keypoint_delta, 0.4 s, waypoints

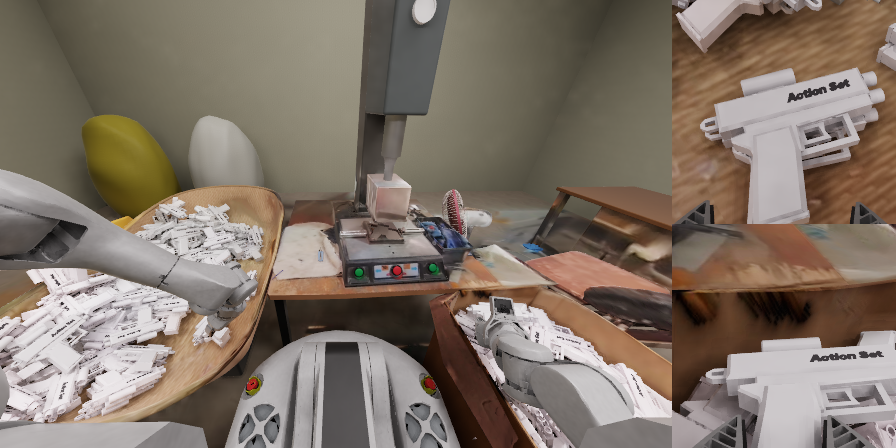R 479 567 401, 48 58 66, 88 -28 -40, 41. L -382 647 445, -44 86 27, 52 0 86, 72. Base. Camera 581, 1 49 87, 100 -1 0

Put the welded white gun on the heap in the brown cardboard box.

R500509499536487486464509518 L499501500498500497502500505 B500500500
